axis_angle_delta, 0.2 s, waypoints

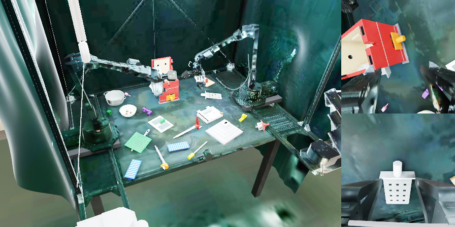R 173 -224 67, -7 -15 -99, 91 -42 0, 46. L 90 76 193, 40 -54 -74, -78 22 -59, 55. Camera -1021 484 936, 73 -30 -62, -38 -93 0

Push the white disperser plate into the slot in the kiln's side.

right position: -0.3 -0.3 -1.3; rotation: -0.54 0.84 -0.06 1.8; gripper: 4.7
left position: 0.0 0.0 0.0
